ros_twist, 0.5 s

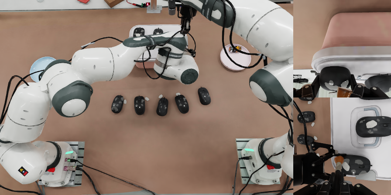R 552 -131 280, -25 8 -97, 97 -4 -25, 14. L 538 -130 177, 77 -4 -64, 5 100 0, 60. Camera -37 31 1053, 32 2 -95, -1 -100 -3

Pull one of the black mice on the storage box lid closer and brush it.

right_twist: {linear: {x: 0.051, y: 0.001, z: 0.007}, angular: {x: 0.00, y: -0.09, z: -0.01}}
right_gripper: {position: 0.000}
left_twist: {linear: {x: 0.001, y: 0.001, z: 0.001}, angular: {x: 0.00, y: 0.00, z: 0.00}}
left_gripper: {position: 0.020}
